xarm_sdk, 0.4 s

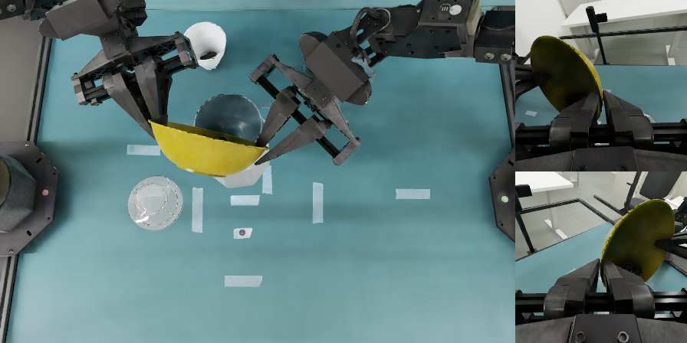R 6 9 243, -64 70 -32, 68 71 19, 3. L 38 139 247, -89 -33 -32, -28 94 -20, 2. Camera -168 -15 779, 28 5 -96, 2 -100 -4
right.set_servo_cartesian([5.5, 8.7, 243.4, 148.6, -68.2, 165.7])
right.set_gripper_position(35)
left.set_servo_cartesian([38.3, 139.1, 247.3, -147.9, -68.1, 166.1])
left.set_gripper_position(30)

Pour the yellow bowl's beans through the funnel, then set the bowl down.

right.set_servo_cartesian([8.2, 8.0, 241.2, 150.4, -73.2, 164.0])
right.set_gripper_position(0)
left.set_servo_cartesian([39.4, 134.6, 247.9, -146.4, -73.6, 164.5])
left.set_gripper_position(0)
